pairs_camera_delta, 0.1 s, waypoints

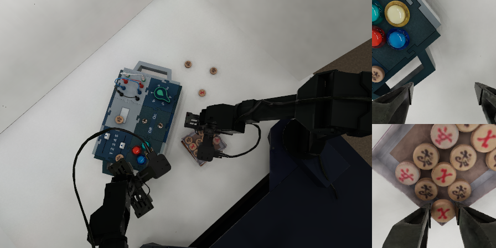R 74 13 856, 0 17 99, -98 -17 3, 24. L -142 176 729, 0 18 98, 55 82 -15, 68. Camera 904, 0 -17 -99

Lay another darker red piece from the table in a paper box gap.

R: position x=+0 y=-1 z=+2 rotation rx=+0.0 ry=-0.1 rz=+0.2 grip=-2 | L: position x=+0 y=+0 z=-1 rotation rx=-0.1 ry=-0.9 rz=+0.0 grip=+1
